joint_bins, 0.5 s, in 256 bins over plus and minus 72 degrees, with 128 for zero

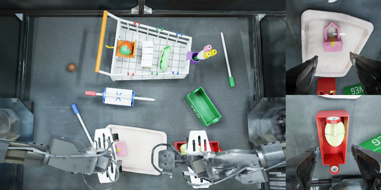R joints 15 -1 28 -1 63 16, -84 -165 104, 0 -1 -100, 100 1 0, 57. L joints -13 9 24 5 47 156, -76 75 68, 2 -18 -98, 99 12 0, 58. Camera 0 1 862, 14 -1 -99, 0 -100 1

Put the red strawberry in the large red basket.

124 128 127 128 129 125 231 128 129 128 128 127 128 242
